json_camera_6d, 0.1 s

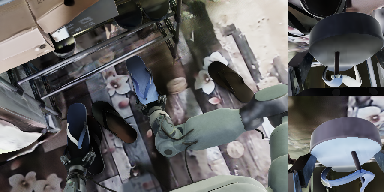R 11 -10 1236, -25 -55 79, -94 33 -7, 81. L -257 192 1188, -11 -58 80, -99 13 -4, 84. Camera 1339, 0 -23 -97
{"right": {"position": [0.011, -0.010, 1.236], "rotation": [0.221, 0.767, 0.603, -0.941, 0.329, -0.073], "gripper": 0.081}, "left": {"position": [-0.257, 0.192, 1.188], "rotation": [0.082, 0.801, 0.593, -0.990, 0.132, -0.041], "gripper": 0.084}}

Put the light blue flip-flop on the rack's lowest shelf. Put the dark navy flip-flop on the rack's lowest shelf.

{"right": {"position": [0.006, -0.034, 1.229], "rotation": [0.222, 0.754, 0.618, -0.936, 0.342, -0.081], "gripper": 0.041}, "left": {"position": [-0.250, 0.161, 1.187], "rotation": [0.084, 0.790, 0.608, -0.990, 0.134, -0.037], "gripper": 0.042}}
